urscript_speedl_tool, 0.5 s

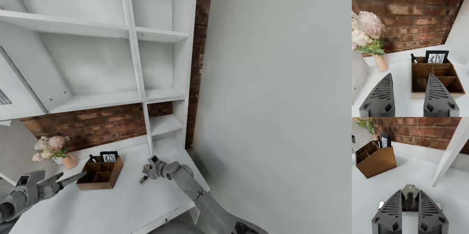R -201 685 440, -61 64 46, 60 -1 80, 58. L -596 579 338, -5 53 84, 100 0 6, 119. Base. Camera 716, 0 49 87, 100 -1 0

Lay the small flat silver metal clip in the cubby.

speedl(in_tool([0.006, 0.040, -0.054, -0.25, 0.00, 0.23]), a=5) # right
rq_move(218) # right
speedl(in_tool([0.000, 0.000, 0.000, 0.00, 0.00, 0.00]), a=5) # left
rq_move(2) # left
set_base([0.000, 0.000, 0.000])
